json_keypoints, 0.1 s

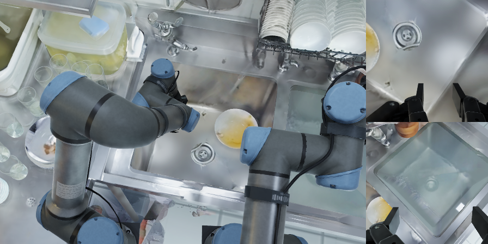R 282 -448 795, 27 -40 -87, -82 -57 0, 88. L 517 19 324, -8 -9 -99, -41 91 -5, 38. Camera -113 -48 1632, 42 2 -91, 4 -100 0
{"right": {"points": [249.2, -399.9, 899.8, 326.3, -417.3, 794.7, 237.8, -478.6, 795.1]}, "left": {"points": [526.1, 30.1, 442.7, 505.0, 45.6, 322.1, 528.4, -7.1, 325.1]}}

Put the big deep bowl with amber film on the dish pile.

{"right": {"points": [249.0, -400.1, 899.9, 326.1, -417.5, 794.8, 237.7, -478.8, 795.2]}, "left": {"points": [536.4, -8.3, 383.6, 522.4, -5.9, 261.1, 542.4, -58.5, 271.1]}}
